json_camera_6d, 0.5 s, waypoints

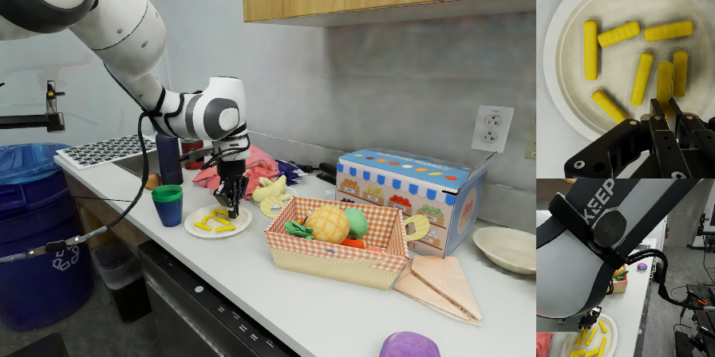R -92 90 846, 1 93 36, 47 -32 82, 11. Camera 432, -3 -92 -38
{"arm": {"position": [-0.092, 0.090, 0.846], "rotation": [-0.881, -0.167, 0.443, 0.473, -0.322, 0.820], "gripper": 0.011}}

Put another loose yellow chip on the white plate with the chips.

{"arm": {"position": [-0.091, 0.092, 0.846], "rotation": [-0.869, -0.168, 0.465, 0.494, -0.342, 0.799], "gripper": 0.022}}
